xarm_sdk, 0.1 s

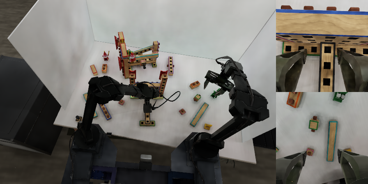R 310 -357 186, -5 10 -99, -55 -83 -6, 60. L 330 11 73, 49 6 -87, 10 -100 -1, 54. Camera -197 31 996, 50 3 -87, 7 -100 1
right.set_servo_cartesian([310.0, -357.5, 185.7, -176.7, 5.4, -33.1])
right.set_gripper_position(754)
left.set_servo_cartesian([330.2, 11.4, 72.7, -179.2, -29.7, 5.3])
left.set_gripper_position(679)

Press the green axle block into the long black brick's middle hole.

right.set_servo_cartesian([323.2, -353.0, 176.9, -176.7, 6.4, -34.6])
right.set_gripper_position(769)
left.set_servo_cartesian([323.1, 9.5, 87.0, -178.8, -30.2, 5.6])
left.set_gripper_position(682)
